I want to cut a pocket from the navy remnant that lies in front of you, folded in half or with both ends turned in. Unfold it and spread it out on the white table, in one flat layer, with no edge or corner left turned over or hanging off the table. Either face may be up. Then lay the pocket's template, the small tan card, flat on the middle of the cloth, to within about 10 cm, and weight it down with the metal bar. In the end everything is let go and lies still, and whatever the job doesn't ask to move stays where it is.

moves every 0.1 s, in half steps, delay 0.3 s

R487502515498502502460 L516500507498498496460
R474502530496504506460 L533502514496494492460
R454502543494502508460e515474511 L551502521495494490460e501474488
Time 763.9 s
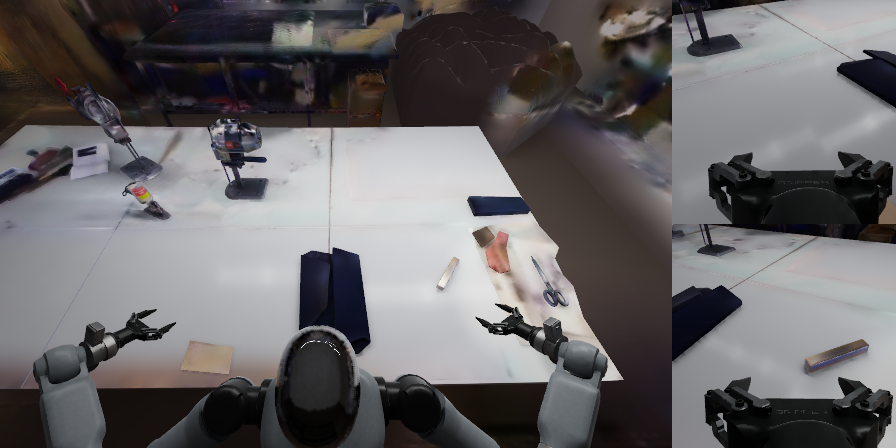C551 R634747345459557571588503548096e614718220 L344749343539561569588498452097e364715219

R449502549492504508460e519466515 L559502522493492488460e499466488
R447510547489504509467 L559508520489492489467
R447508549491502511480 L562504524491494489480
R447504551493502510493 L562504524493494488493e496480498
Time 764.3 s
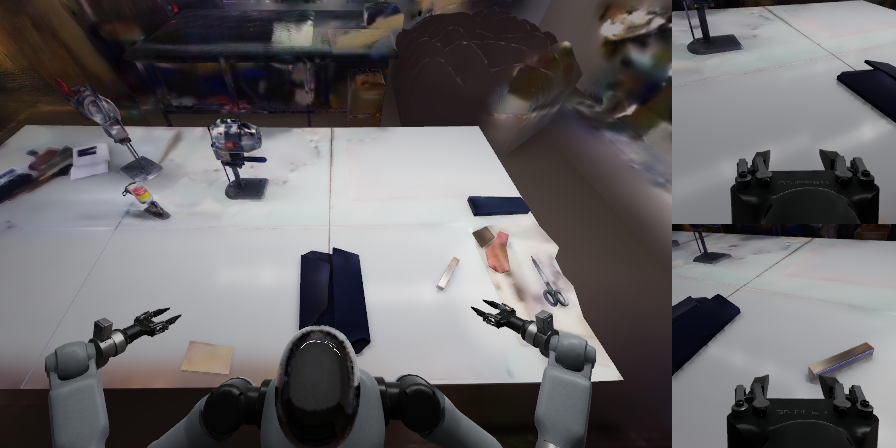C551 R626747354459557571589511543040e616716223 L353750348540560569590489458042e364713218

R447504551492504508500e522468527 L564502526493494488500e494472498
R447504551492504508500e524460529 L561508520491492489500
R447510547490502509500 L563506522493494488500
R447508549492502508500 L563508520491494489500e488438505
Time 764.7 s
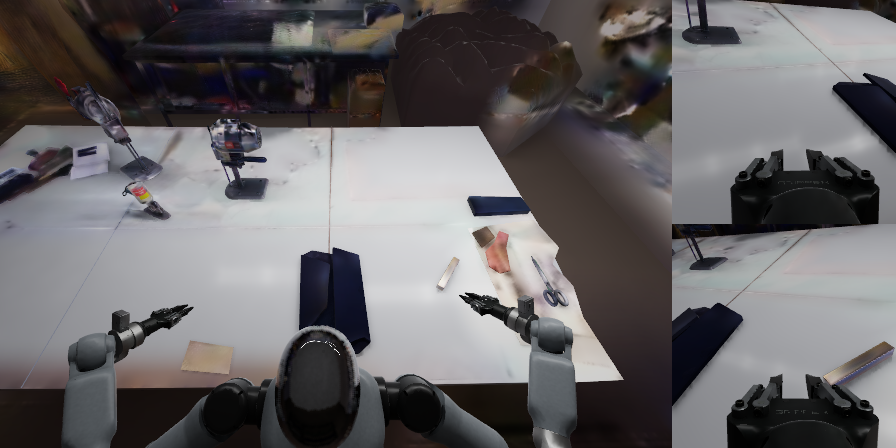C551 R617747363457557570590519540027e620713227 L363750352541560569591479464029e364709217

R447506549492504508500 L561508520491492490500e485434509
R447504549493504510500e523458543 L561508520491494490500
R449508547490504509500e523454547 L563506520491494489500
R451510549490504507500 L561506520491494489500e487472519
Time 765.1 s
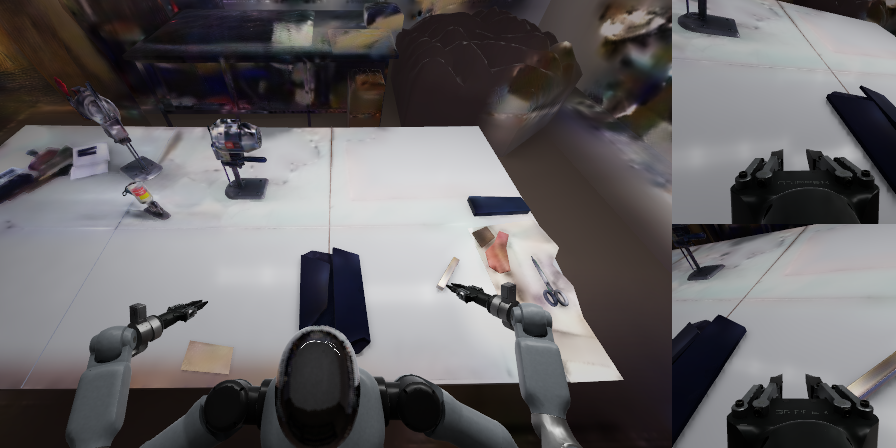C551 R606748375455557569589529534027e624707236 L377751358542560569591468473029e361701219

R447508547490502509500 L561508518491494489500
R447508547493502510500 L563508518493492488500
R451508549492504508500 L565510516493492488500
R451508549490504509500 L567508516493494488500
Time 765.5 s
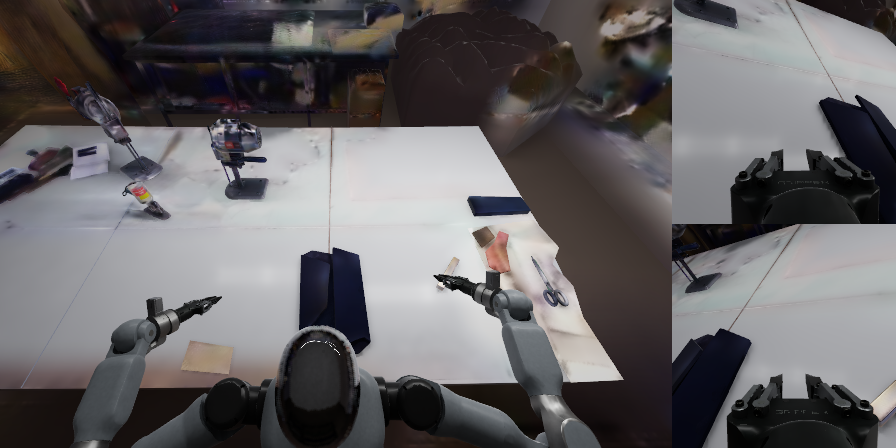C551 R597749384454558567588537529027e628701244 L387751362543560568589459480029e359696222

R447506549490504509500 L565506516493494488500e486490527
R447508547492504508500 L563508516493492488500e486492529
R445508545493504510500 L563510514491492489500
R447512543493506510500 L567512512491494487500
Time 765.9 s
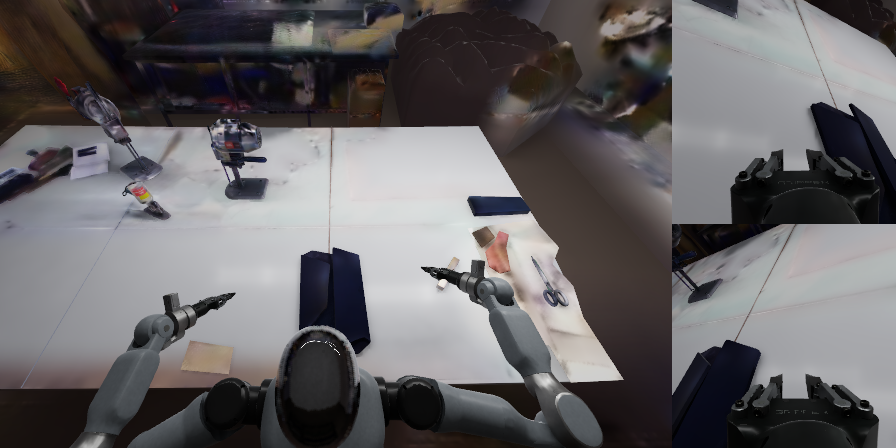C551 R586750396452559565586546522027e631698257 L401753367544559568585449489029e356696227

R444514541492506508500 L565510512493494486500
R442516538490504509500 L563512510493492488500
R440514538491504511500 L565514508491492489500
R442514538493506510500 L566516506494496492500e486518539
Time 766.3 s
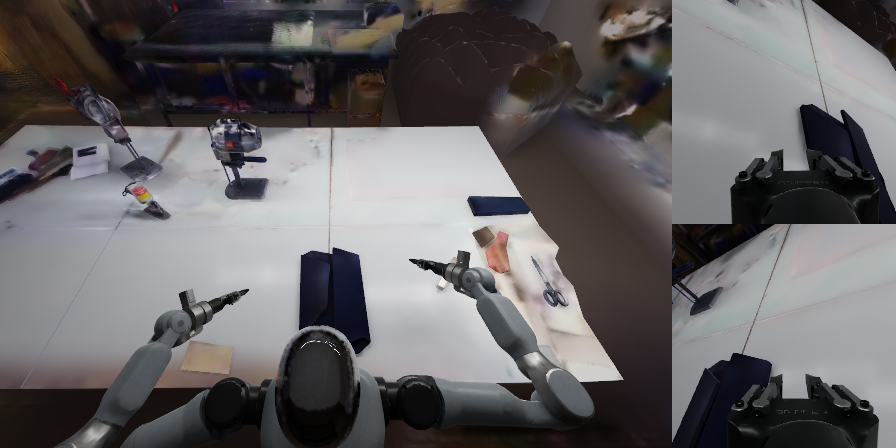C551 R575752405450558564583554515027e631695269 L413755370545558568580441498029e353696234

R440518534492504508500 L564516506496500500500e487520543
R436520530491504511500 L567512508498504506500
R436518528491506511500 L566512506501506510500
R437520526494502500500 L564512504501506510500
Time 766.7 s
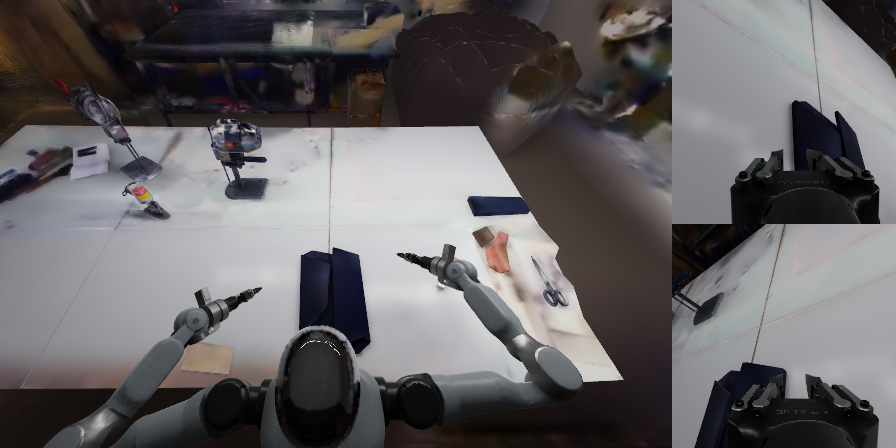C551 R562754412448558563578561508027e630693281 L426758373544560567579439503029e350697243

R435522524498500492500 L566514502499506510500
R429520520497498488500 L564518500499506510500
R427522514497498486500 L566520498499506510500
R427520514499498486500 L564520498499506512500
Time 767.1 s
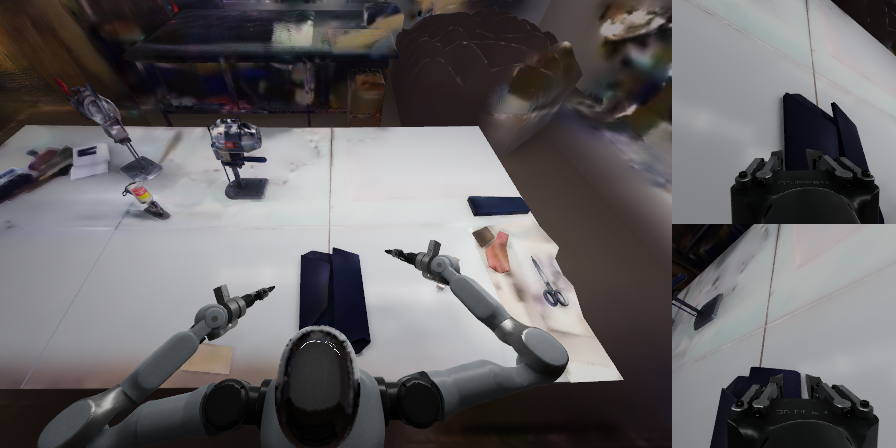C551 R552758418450559563578562504027e628692291 L436760374541563566583444501029e348697256

R426522510499496486500 L564520498499506512500
R426524508499496486500 L562520496499506510500
R428524506497498488500 L562522494501506510500
R426526502497498488500 L560522494501506512500
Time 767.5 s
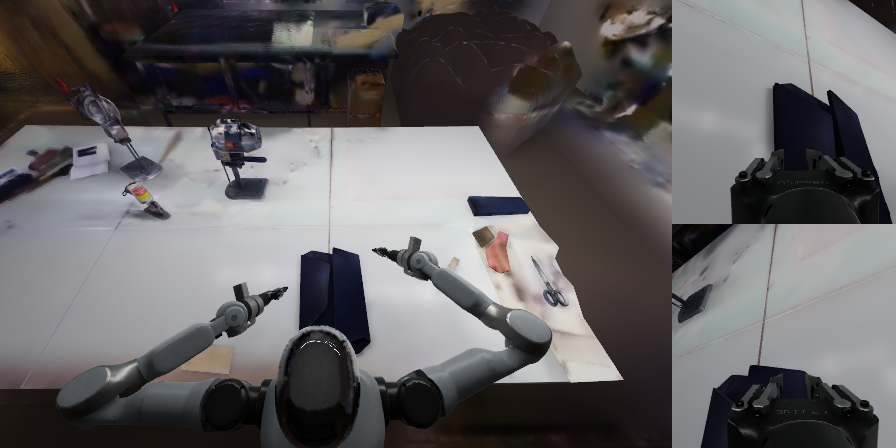C551 R539762421457565562585553503027e623690303 L449764375538566565587451499029e348695274

R428526502499498486500 L562524492499506512500e533476610
R426526498499498486500 L560522494499504510500e541474612
R428526496497498488500 L556522497499504512500
R427528492497496488500 L556524499501504512500
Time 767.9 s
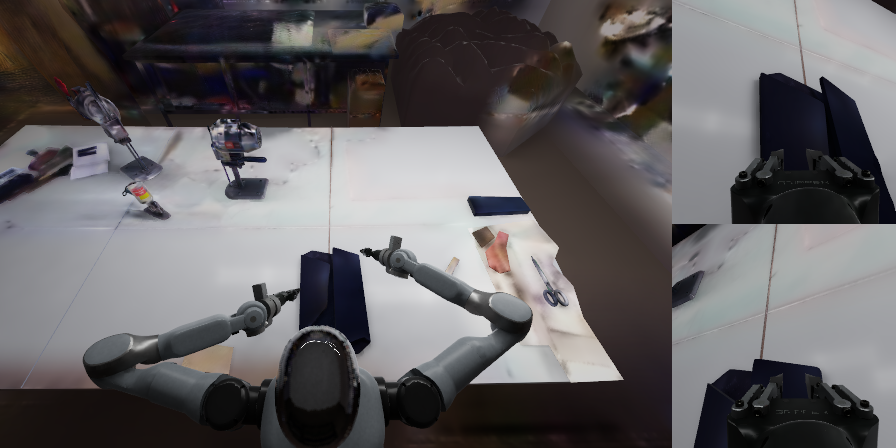C551 R524767423464570562590543503027e615689317 L463769375534570563591459495029e354693298

R432528496499498488500 L556524497501504510500
R456518497500498492500 L532514498498504506500
R462516494500498494500 L526510500498502506500e537486546
R466516498500500492500 L530512502500502508500e548482557
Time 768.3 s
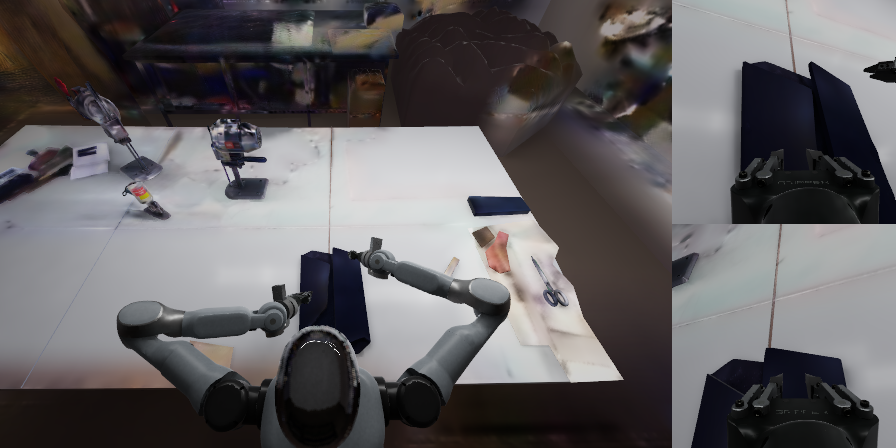C551 R512772422470573561593536503027e608689327 L473773374531572562594466493029e362690316

R458518495498498492500e458488537 L534512500502504508500
R472510500e469486524 L518510501
R480506501502500496500 L516508499
R482508501502500496500 L514508499498500504500
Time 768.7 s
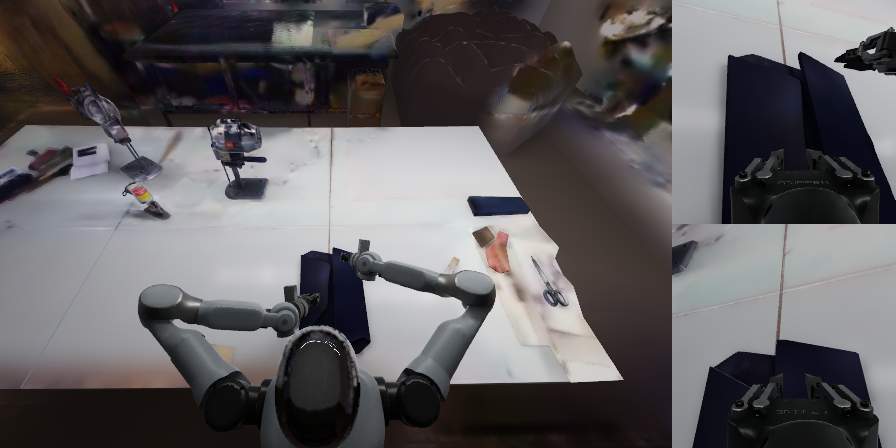C551 R505776421473576560595532503027e601689333 L480775374529573562595470491029e370688326

R478510497500498496500 L516506501e528486524
R484508499 L514504503e523486521
R486506499500500496500 L508502504502502502500
R488506499 L508504502
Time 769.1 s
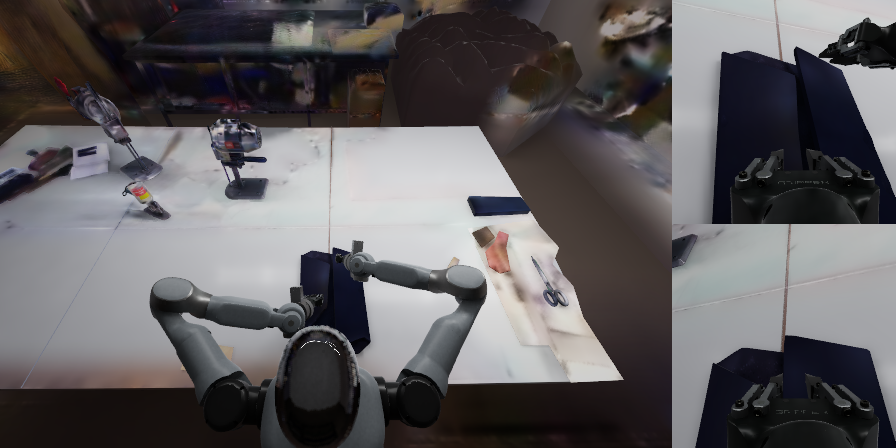C551 R501777421475576560596529504027e596688337 L483777373527574561596472491029e376688332

R486506499 L510504501500500502500
R488506499 L508504502
R490506499498500498500e483488511 L508504500500500502500
R494504498e487488509 Le512492507
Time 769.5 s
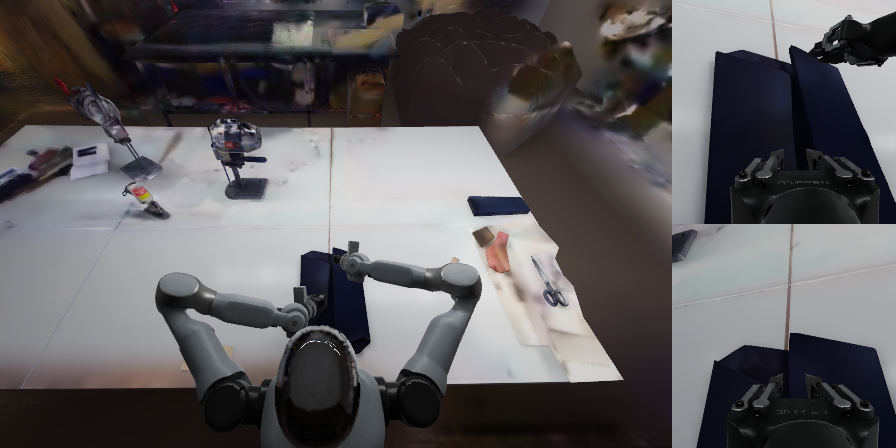C551 R499778421476576560596527504027e593687339 L485778373527574561596474490029e379686335

R496496504 Le506492504
hold
hold
hold
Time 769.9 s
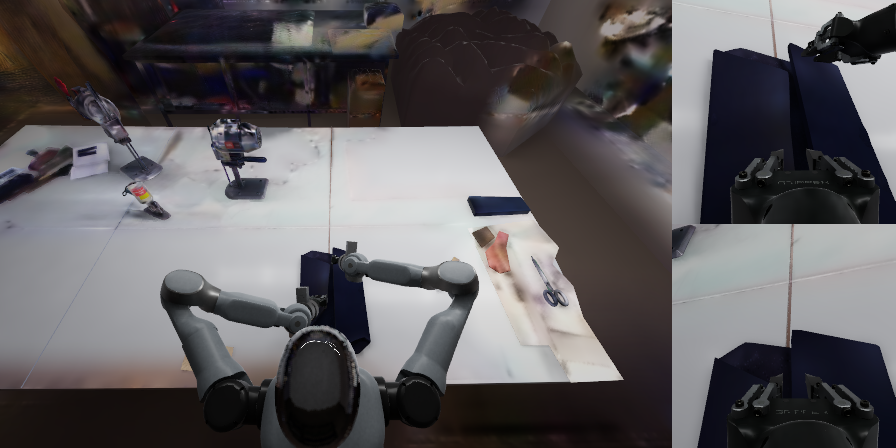C551 R498778421477577559596527503027e592687340 L486778373526575561596474490029e381686336

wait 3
R494520506 L504518508
R491536513 L509534513
R491542511 L505542512
R494524506 L502524506
R494520506 L502520504e515494509
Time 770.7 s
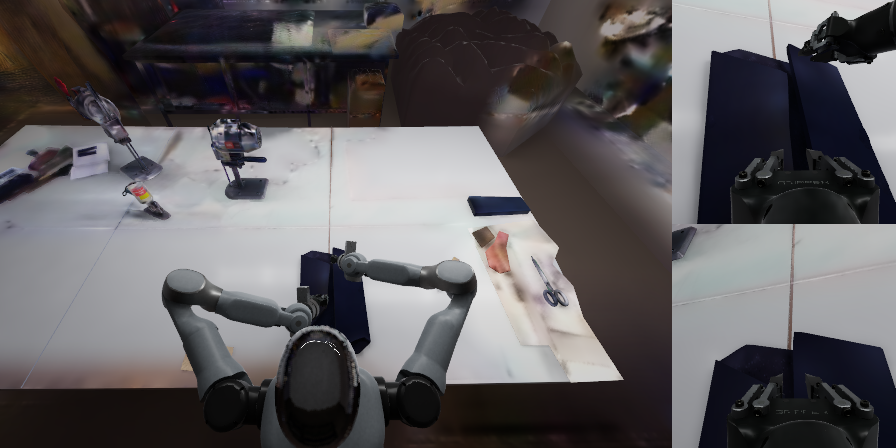C551 R496782423477577559596527503027e590688342 L487782375527574562596474490029e383687338

R494520506e483496509 L504520504e517492511
R496522504e483494509 L500518506
R498514506 L502514506
R496512506 L504514504
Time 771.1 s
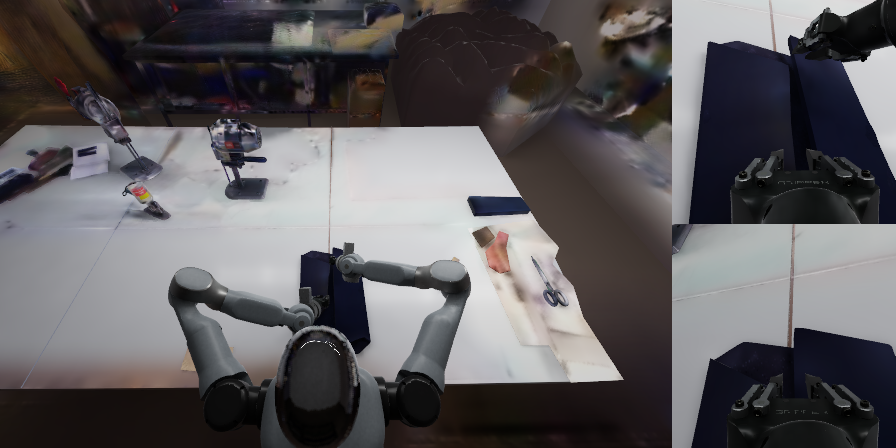C551 R495787424476577559596527503027e587690343 L488786376526574561596474490029e386688340

R496514502 L502514502
R496514500 L502514502
R496516500e486494507 L502514502e510492507
R496514502e486492507 L502514502e512490507
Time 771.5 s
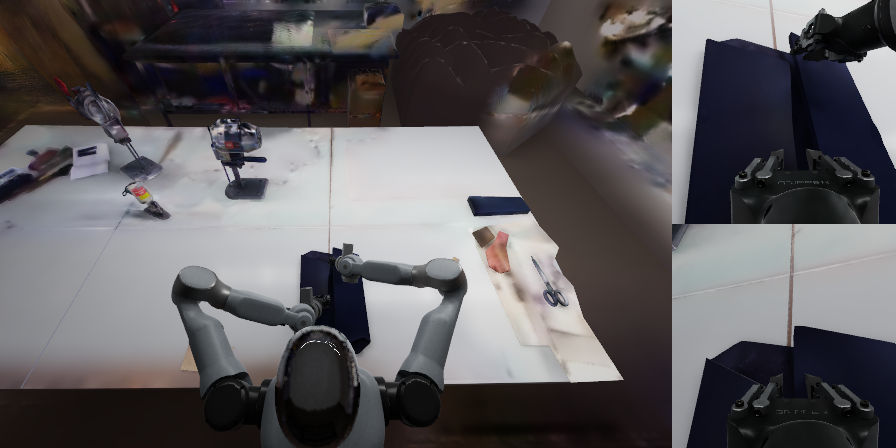C551 R494789425477577560596527503027e585689345 L489788377526574562596474490029e388688341

R500508500 L498506500
R502506498 L498504498
R502504498
R502504498
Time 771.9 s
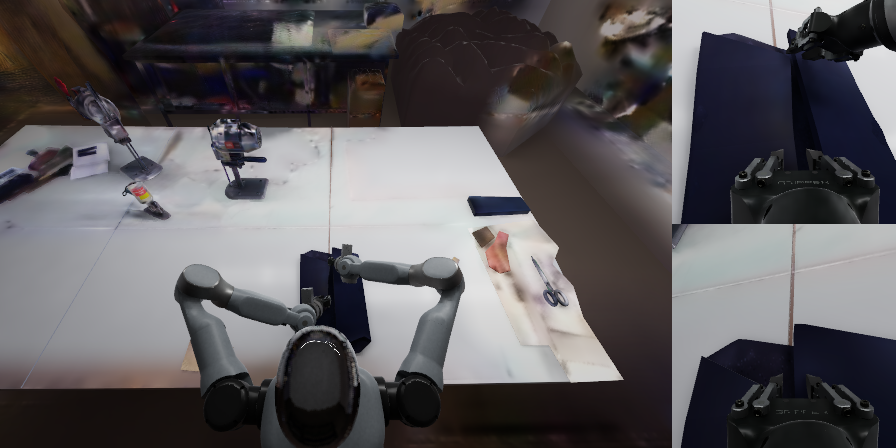C551 R494790426476577560596527503027e584689345 L489790378526574562596474490029e389688342

R502504498
R502504498
R502504498
R502504498
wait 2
R500502498500500500473 L500500498500502500472
R500502498500500500473 L500500500500502500472
R498500498500500500484 L500498500500500500484
R498498500500500500491 L500498502500500500491
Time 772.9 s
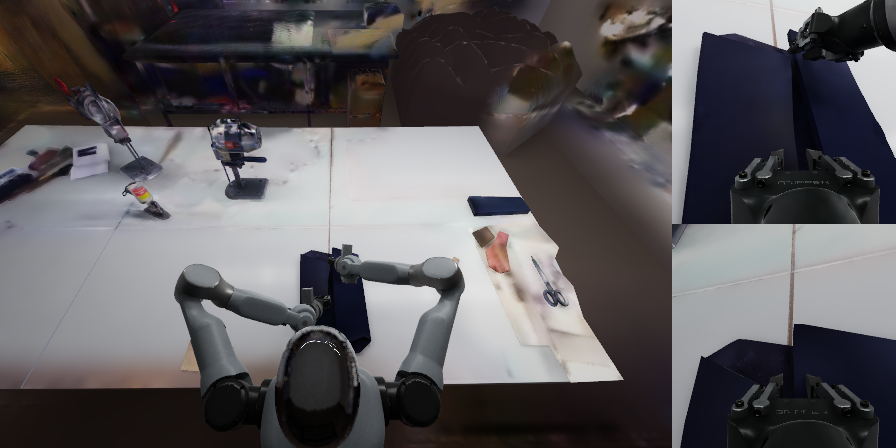C551 R494791426477577559596527503012e583689345 L489790377526574561596474490014e389688342

R498498500502500500491 L500498502500500500491
R498498500502500500491 L500498502500500500491
hold
hold
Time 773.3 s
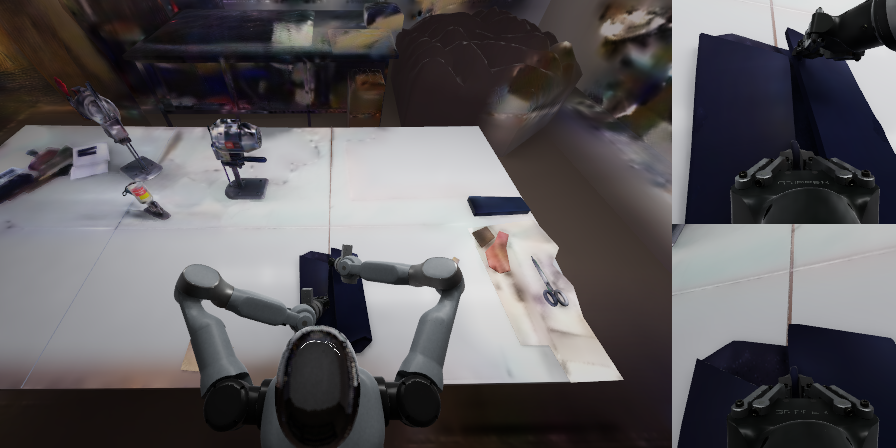C551 R494791426477577560596527503009e583689345 L489790377526575561596475490010e389688342

hold
R504482502500496504491 L496486502502496496491
R510466501499492510491 L492476500502490492491
R532440506499496516491 L478452499503492484491
R551426509499500520491 L464434498505496480491
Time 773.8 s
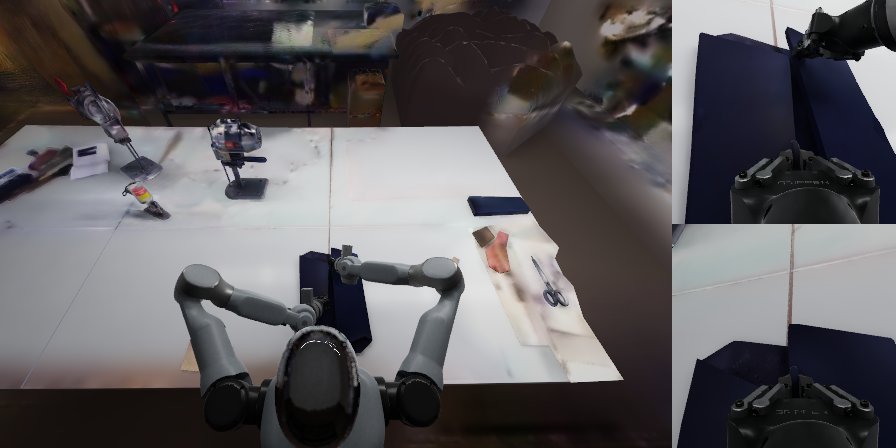C551 R493790425475577559596527505009e586688344 L488790377526574561596474491010e386687340

R563426510499502522491 L450438495505496478491
R569436510497502522491 L447446491503496478491
R569450508497502520491 L443460489501496480491
R569458510499502518491 L447468491501496482491
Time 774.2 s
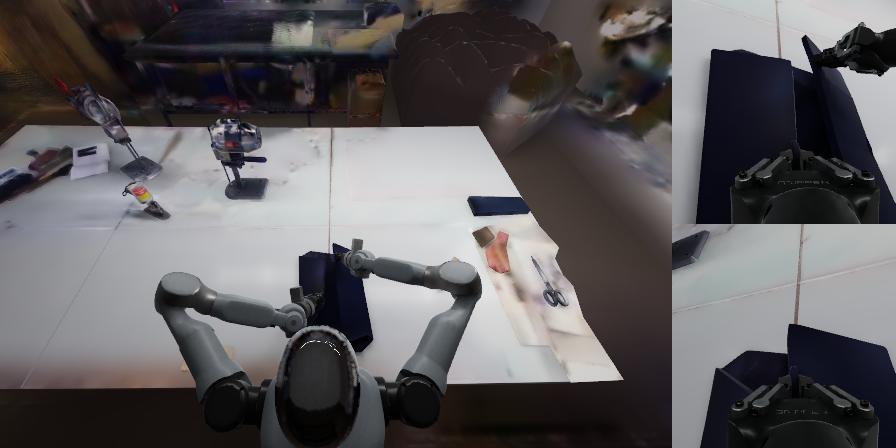C551 R500777426463573557591541507009e597685336 L482778378534568565592460493010e374686328

R569468510501502518491 L445478491501496484492
R573472514501502516491 L444482493501496484492
R579482513499502516491 L439490492499496482492
R579488513499504516491e539522454 L439494492499496482492
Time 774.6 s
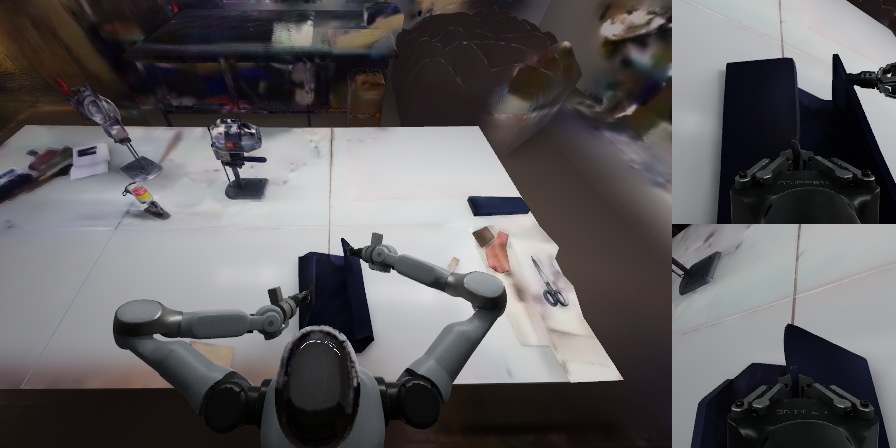C551 R512769426452568556584554507009e608685326 L471770376542562567585448495010e357688305

R583498515499504516491 L438502494499494484492
R579502513499502518491 L438508496499494484492
R583512513499504516491 L438516496497494482492
R581518513499504516491 L436524496497494482492
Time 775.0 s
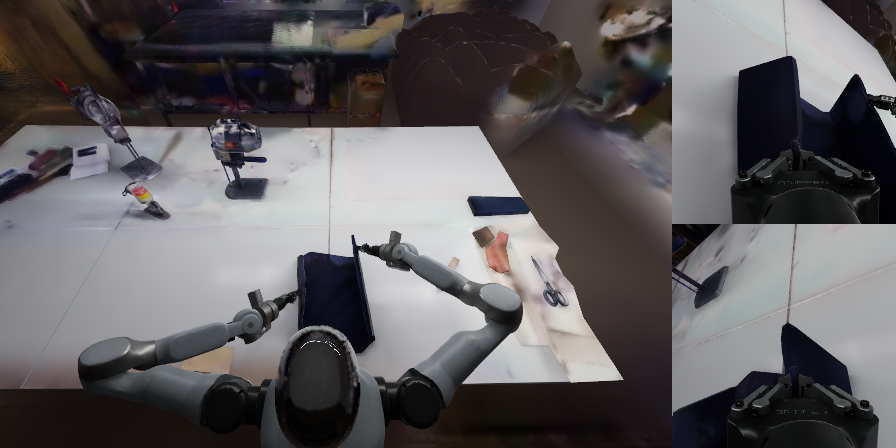C551 R525766427443562554577564507009e616688317 L459768375548556568578437497010e348693281

R579528511499504516491 L438534494497494484492
R577534511499504514491 L440538494495494484492
R573540512499504514491e498506504 L445544493495494484492
R569542512499504516491e491504515 L447550493495494484492
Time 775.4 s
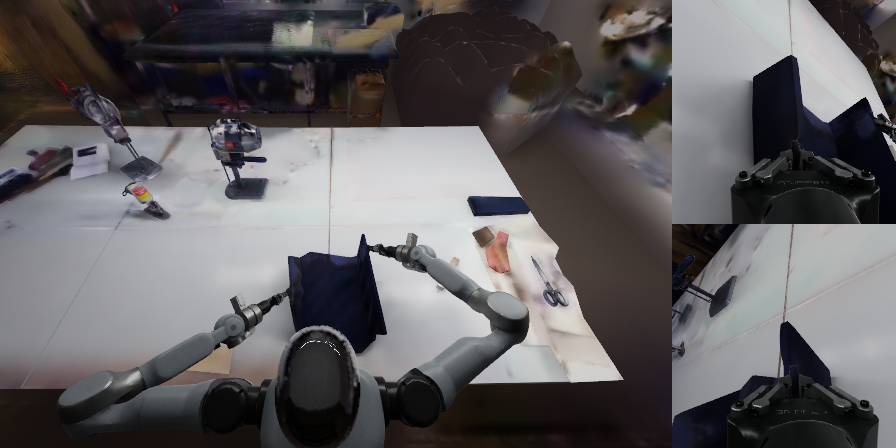C551 R537769429435554554567574507009e619692313 L447770374553549569569427499010e347697263

R561552510501502514491 L451556493493494484492
R551552509501502514491 L453558493493496484492
R534538506498502506491 L472540496496498492492
R526532506498502506491e480500531 L478540495496498494492
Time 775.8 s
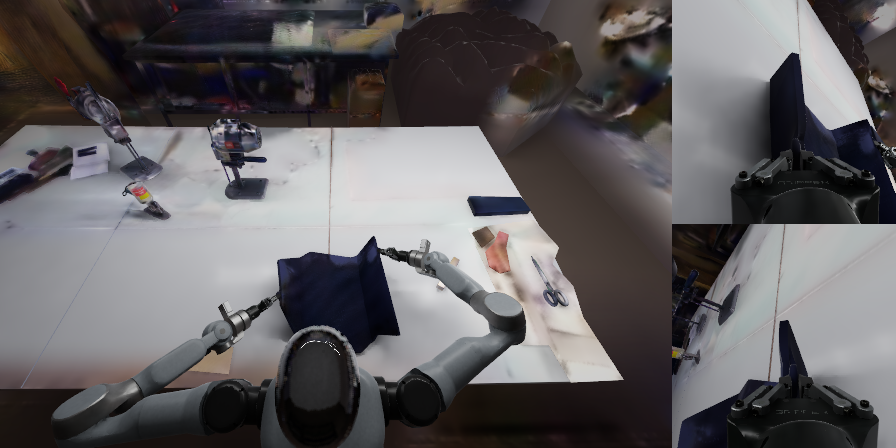C551 R549777430429546554557582506009e618695314 L437778373557543570558419503010e347698258

R519528509501500510491e472500540 L488536495497498490492
R526540506500500504491 L480546493496498492492
R518524505 L488530493
R512520503500502504491 L492526494498500496492
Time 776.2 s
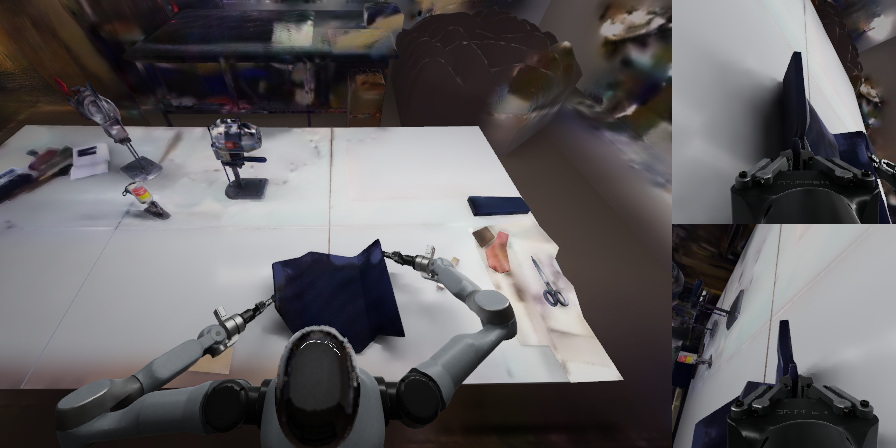C551 R554785430426540553551586505009e614699319 L432785373559540570551414506010e347696263

R506516506500500506491e478504527 L496524496498500494492
R508518504500500504491e474500532 L494526494
R506516504500500500491 L496522494498500498492
R506512504500500502491 L500518494498500496492
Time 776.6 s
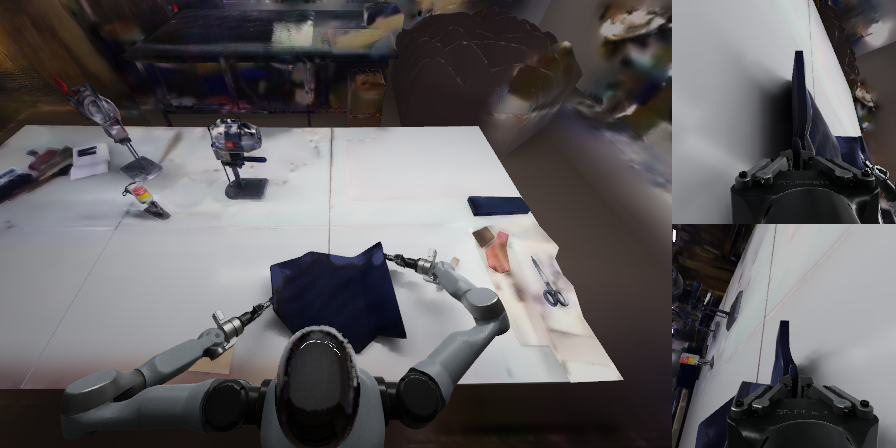C551 R556790431424537554547588505009e611701323 L431789373560538570548412506010e347696268

R504510504 L498518494
R504510502500500502491 L498516494498500498492
R502508502e485504515 L500516494498500496492
R502506502500500502491e485500517 L500514494
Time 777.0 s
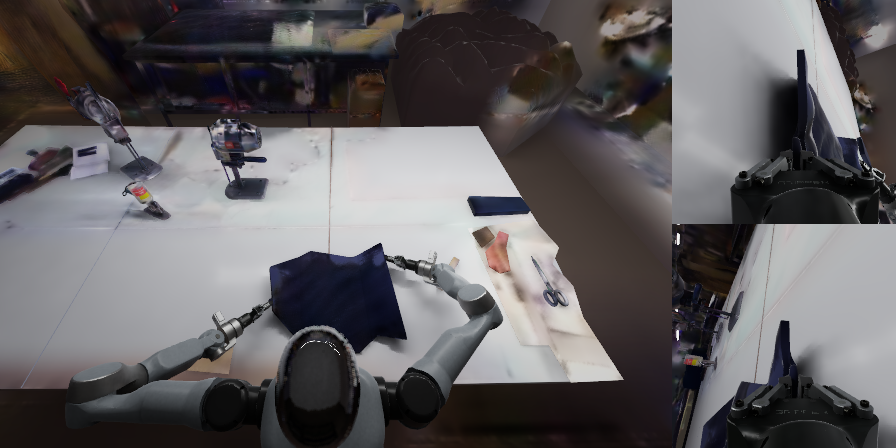C551 R557793431424537554546589505009e608702327 L430792373561537570546412507010e347695272

L500510494
L502506494
R500496504 L502504496
R498496504 L502504496
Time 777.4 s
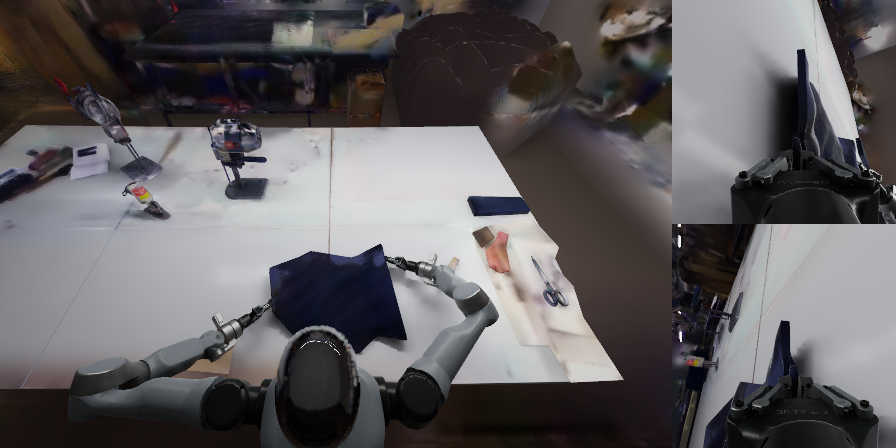C551 R558794431424536554545589504009e607703328 L430793373561537570545411508010e347695274

R500496502 L502504496
L502504496
hold
hold
hold
